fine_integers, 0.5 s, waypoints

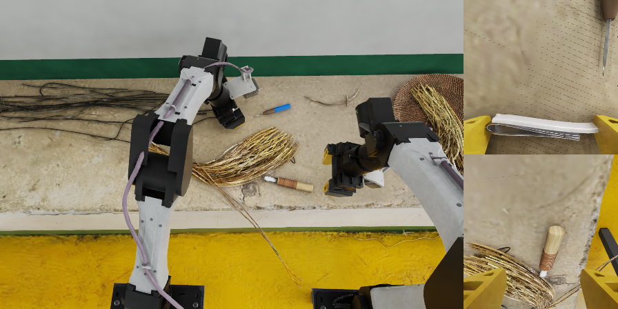R 292 -160 86, 4 30 -95, -100 7 -2, 56. L 506 73 14, 15 -35 -92, -91 -42 2, 77. Camera 61 59 787, 37 1 -93, 2 -100 0
29160,-16049,8610,-19676,21116,2846,5563,50608,7316,1404,24279,-15473,4717,7717

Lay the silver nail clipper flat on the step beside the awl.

28547,-14836,6446,-19444,21605,3221,5548,50842,6926,1531,24131,-15365,4949,3636
